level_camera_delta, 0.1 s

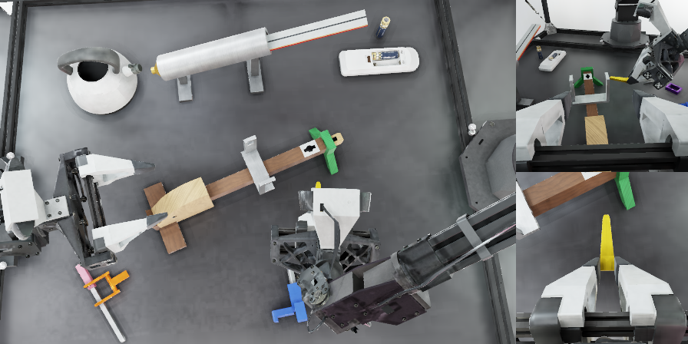R 96 719 122, 3 77 64, 100 -1 -4, 14. L -140 593 132, 95 13 29, 29 -1 -96, 62. Camera 782, 0 97 26, 100 0 0

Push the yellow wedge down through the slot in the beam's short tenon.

R496491497499499502486 L500500500500500500501
